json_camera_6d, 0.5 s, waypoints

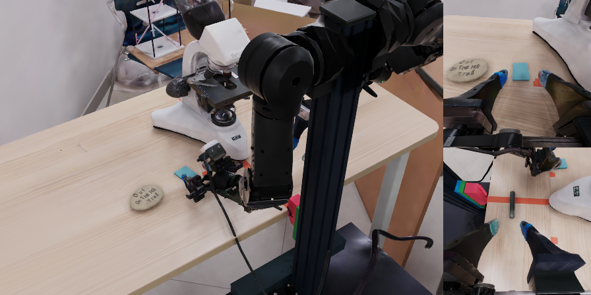R 185 11 1350, -56 82 13, -61 -51 61, 40. L -65 58 1356, -65 -21 73, 73 -44 52, 59. Camera 953, 0 -76 -65
{"right": {"position": [0.185, 0.011, 1.350], "rotation": [-0.565, -0.262, -0.783, -0.607, -0.511, 0.609], "gripper": 0.040}, "left": {"position": [-0.065, 0.058, 1.356], "rotation": [-0.214, -0.871, -0.442, 0.732, -0.442, 0.518], "gripper": 0.059}}

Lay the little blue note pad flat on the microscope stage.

{"right": {"position": [0.189, 0.007, 1.352], "rotation": [-0.557, -0.270, -0.785, -0.610, -0.509, 0.608], "gripper": 0.040}, "left": {"position": [-0.068, 0.059, 1.358], "rotation": [-0.220, -0.866, -0.449, 0.728, -0.452, 0.515], "gripper": 0.059}}
